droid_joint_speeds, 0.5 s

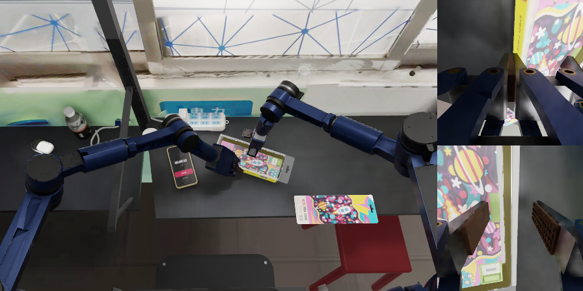R joints -4 74 -51 91 65 -19, 558 -138 56, 19 3 -98, 92 -35 17, 47. L joints 8 85 -52 74 -41 63, 465 -82 47, 11 -49 -87, 89 -33 30, 0. Camera -18 16 1183, 46 -2 -89, -2 -100 2

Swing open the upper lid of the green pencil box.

[0.00, 0.00, -0.02, -0.01, 0.00, 0.02, 0.36, 0.00, 0.00, 0.00, 0.00, -0.01, 0.01, 1.00]
